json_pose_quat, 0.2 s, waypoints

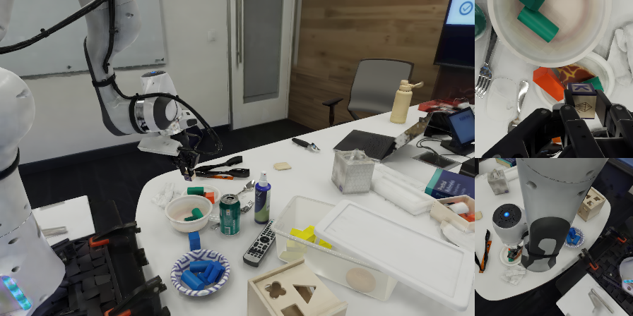R 446 320 150, 22 5 -97, -54 84 -8, 28. Camera 142 -521 628, 46 77 -44, 86 -51 -1
{"arm": {"position": [0.446, 0.320, 0.150], "rotation": [0.112, -0.283, 0.952, -0.008], "gripper": 0.028}}

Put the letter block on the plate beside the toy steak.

{"arm": {"position": [0.500, 0.361, 0.128], "rotation": [0.168, -0.467, 0.867, 0.037], "gripper": 0.000}}
